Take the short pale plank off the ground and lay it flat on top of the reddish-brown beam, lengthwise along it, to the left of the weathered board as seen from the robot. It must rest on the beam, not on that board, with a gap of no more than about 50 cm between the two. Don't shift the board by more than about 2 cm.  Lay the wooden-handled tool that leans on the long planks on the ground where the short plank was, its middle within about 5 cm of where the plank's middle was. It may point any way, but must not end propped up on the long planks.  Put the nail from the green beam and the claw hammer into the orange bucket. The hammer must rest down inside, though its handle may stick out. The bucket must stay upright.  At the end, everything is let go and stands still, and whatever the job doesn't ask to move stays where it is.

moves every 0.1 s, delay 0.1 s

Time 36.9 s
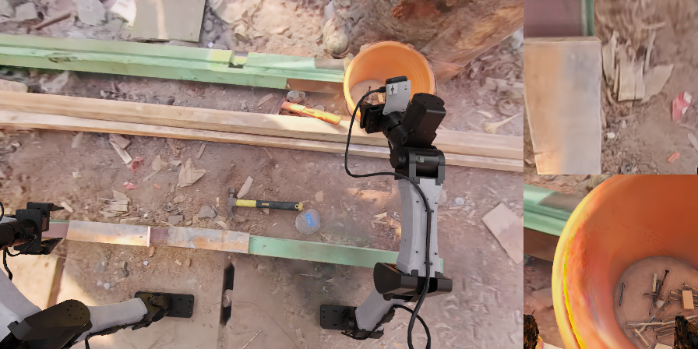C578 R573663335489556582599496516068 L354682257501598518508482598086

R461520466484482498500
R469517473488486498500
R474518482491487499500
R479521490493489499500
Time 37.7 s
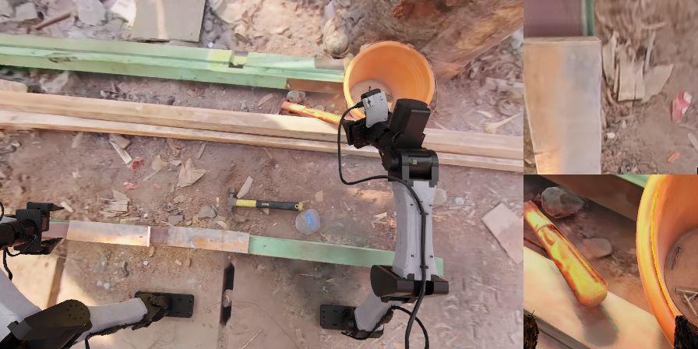C578 R563670327477569569594497535068 L354682257501598518508482598086

R488532503494494500500
R488531503494495501500
R488530503494495501500
R489528503495495501500
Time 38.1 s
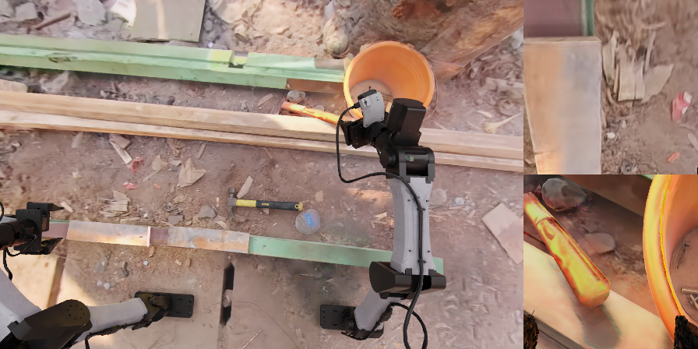C578 R562674327476570567593497537068 L354682257501598518508482598086

R489526504495495501500
R489524504496495501500
R489522503496495501500
R490520500496496501500
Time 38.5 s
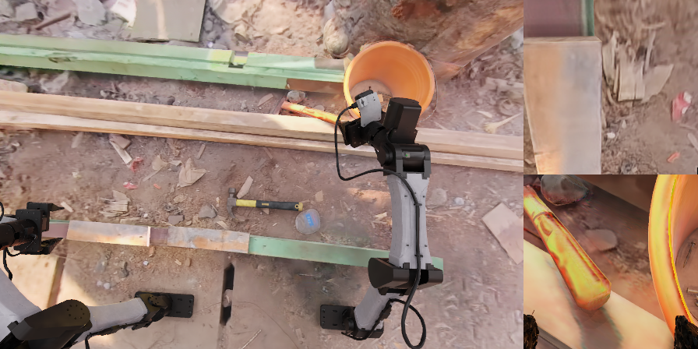C578 R562677329475571565592498538068 L354682257501598518508482598086

R490517500496496501500
R490516500497497501500
R491516500497497501500
R491517499496497501500
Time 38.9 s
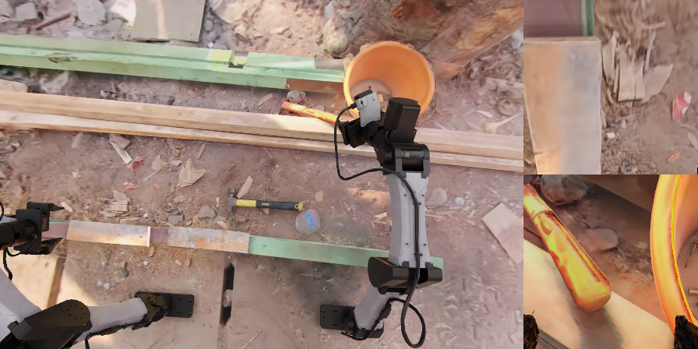C578 R562677329474571565592498539068 L354682257501598518508482598086

R491517499496497501500
R493515499497498500500
R496510499
R499504499
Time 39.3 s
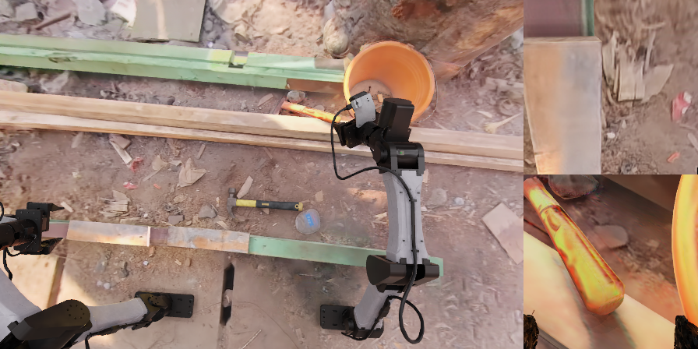C578 R559681329472573563591499541068 L354682257501598518508482598086

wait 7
R498506505
R494512509
R491518514500501500500
R489522516
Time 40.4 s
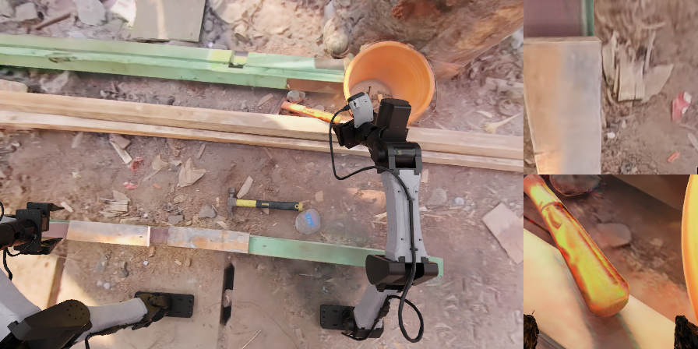C578 R559683329472573562591500542068 L354682257501598518508482598086

R492516513
R495505513502504500500
R497495514504505500500
R496498514504504500500
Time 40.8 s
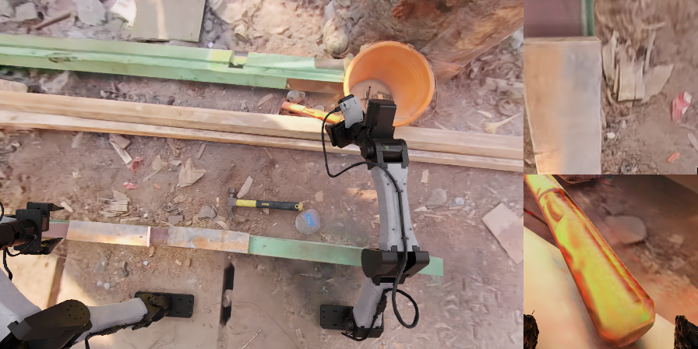C578 R555691332471575559590501543068 L354682257501598518508482598086

R497499513503504500500
R498499512503504500500
R498501511502504500500
R497502510501504500500
